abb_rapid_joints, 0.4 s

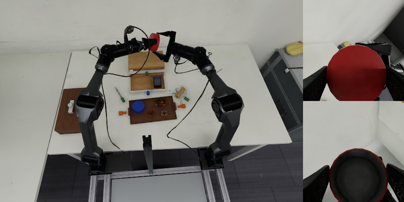R joints 13 106 -98 82 39 40, 488 -34 363, 58 80 -15, -56 26 -79, 84. L joints -15 118 -114 -86 57 43, 486 -3 373, 34 -94 -7, -65 -29 70, 85. Camera -171 18 954, 49 -1 -87, -5 -100 -1
T_ROB_R: MoveAbsJ [12.7,106.0,-97.5,82.1,39.5,40.1], vmax, fine, tool0;
T_ROB_R: g_MoveTo 84.0;
T_ROB_L: MoveAbsJ [-14.8,117.5,-114.1,-85.6,56.6,42.6], vmax, fine, tool0;
T_ROB_L: g_MoveTo 84.5;

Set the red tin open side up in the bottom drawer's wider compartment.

T_ROB_R: MoveAbsJ [12.7,105.8,-97.2,82.3,39.5,39.9], vmax, fine, tool0;
T_ROB_R: g_MoveTo 74.8;
T_ROB_L: g_MoveTo 96.4;
